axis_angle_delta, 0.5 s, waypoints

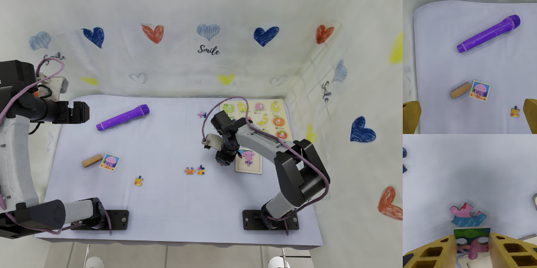R 234 -150 46, 3 9 -100, 90 -44 -1, 28. L 268 352 308, 47 0 -89, 1 -100 1, 94. Camera -114 -46 907, 46 -1 -89, 0 -100 1

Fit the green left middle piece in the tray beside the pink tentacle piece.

right position: 0.4 -5.1 0.8; rotation: 0.34 -0.17 0.93 13.4; gripper: 2.3
left position: 0.0 0.0 0.0
